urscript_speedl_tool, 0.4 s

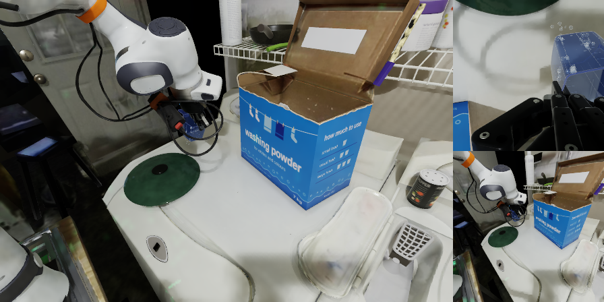R -108 344 644, 3 89 45, -58 -35 74, 2. Camera 454, -4 57 82, 100 7 0

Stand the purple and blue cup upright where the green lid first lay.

speedl(in_tool([-0.057, 0.072, 0.059, 0.04, -0.14, -0.30]), a=5)
rq_move(254)
